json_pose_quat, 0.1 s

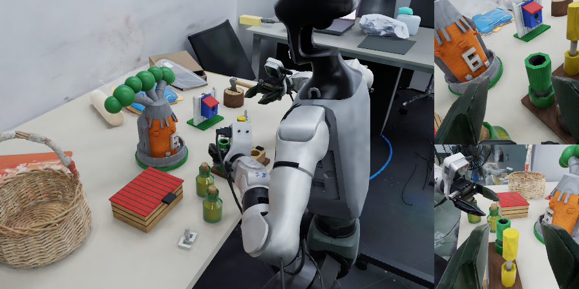R 209 -153 167, 27 96 -2, 96 -27 0, 44. L 214 23 113, 72 -66 -21, -69 -68 -26, 54. Camera -125 688 609, 39 -74 -55, -88 -47 1
{"right": {"position": [0.209, -0.153, 0.167], "rotation": [0.422, -0.569, -0.430, -0.560], "gripper": 0.044}, "left": {"position": [0.214, 0.023, 0.113], "rotation": [0.147, 0.682, -0.374, 0.612], "gripper": 0.054}}

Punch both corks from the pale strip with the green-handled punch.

{"done": true}
